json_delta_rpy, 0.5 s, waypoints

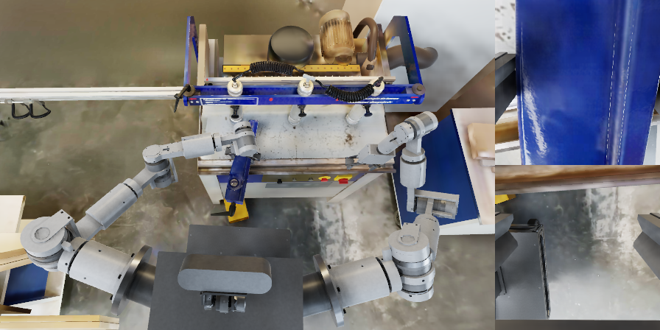R 397 -470 132, 0 1 -100, 0 -100 -1, 74. L 448 -4 11, 3 -1 -100, -14 -99 0, 74. Camera 11 -28 1279, 31 0 -95, 5 -100 2

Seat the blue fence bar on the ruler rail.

{"right": {"position": {"x": 0.1, "y": -0.2, "z": 0.0}}, "left": {"position": {"x": 18.0, "y": -1.2, "z": 10.6}, "rotation": {"roll": 0.0, "pitch": 0.1, "yaw": -0.2}}}
